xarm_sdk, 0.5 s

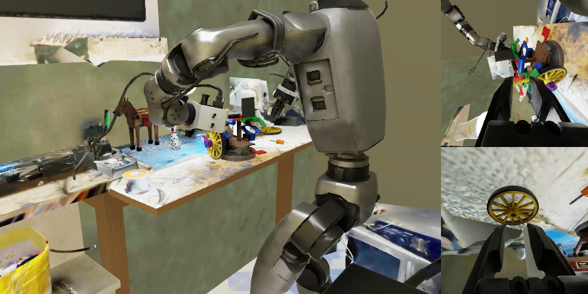R 275 -214 57, 35 22 -91, -52 85 1, 30. L 199 138 121, 7 -96 -26, 3 26 -97, 23. Camera -363 749 302, 64 -71 -29, -74 -67 0
right.set_servo_cartesian([275.0, -214.5, 57.0, 179.4, 24.6, -148.8])
right.set_gripper_position(308)
left.set_servo_cartesian([199.4, 138.5, 121.1, -104.9, 2.6, -176.7])
left.set_gripper_position(240)

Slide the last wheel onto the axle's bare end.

right.set_servo_cartesian([280.1, -214.8, 45.3, 179.9, 24.6, -148.9])
right.set_gripper_position(317)
left.set_servo_cartesian([199.6, 138.4, 121.2, -104.9, 2.6, -176.7])
left.set_gripper_position(249)
